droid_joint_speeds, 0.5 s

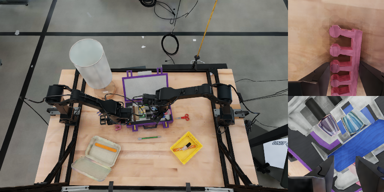R joints -5 116 84 -58 -1 25, 40 -87 67, 0 0 -100, 86 -51 0, 24. L joints 0 103 52 -40 0 -97, -9 178 14, 0 0 -100, 11 -99 0, 34. Camera -299 4 1055, 41 1 -91, 1 -100 -1

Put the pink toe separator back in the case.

[0.27, 0.05, 0.15, -0.09, 0.00, -0.10, 0.70, 0.00, -0.02, 0.02, -0.04, 0.00, 0.00, 1.00]
